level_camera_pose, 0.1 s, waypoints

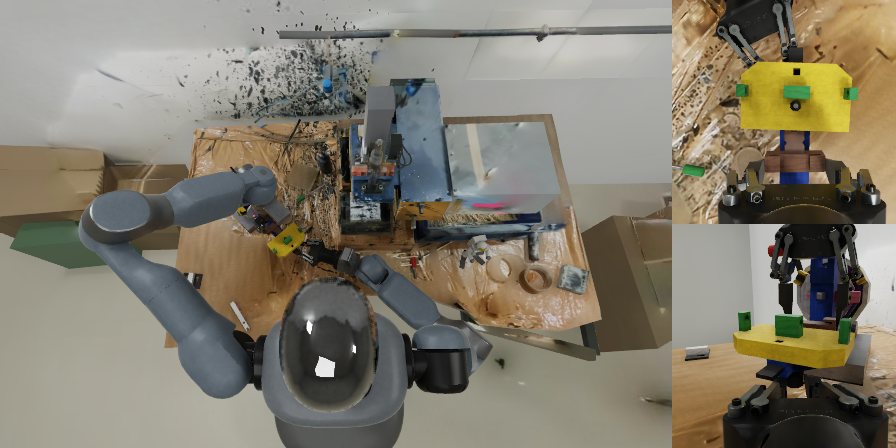R -174 1218 395, -92 16 35, 35 1 94, 19. L -223 1167 443, -4 100 1, -70 -2 -71, 63. Camera 1283, -1 93 36, 100 1 0
R457804349408516535535501594019 L444792361496600501430498429063

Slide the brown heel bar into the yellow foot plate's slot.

R457804349407515535535500594003 L445791360496600501430498429046
